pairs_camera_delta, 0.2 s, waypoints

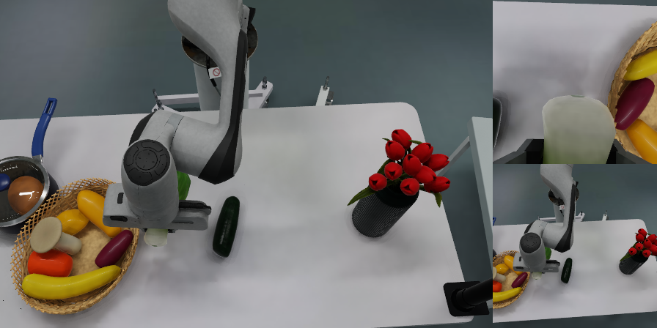R -181 131 873, -12 48 87, -99 -5 -10, 38. Camera 967, 1 -47 -88

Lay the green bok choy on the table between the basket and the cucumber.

position x=+43 y=-8 z=+30 rotation rx=+0.5 ry=-0.7 rz=-0.2 grip=-11
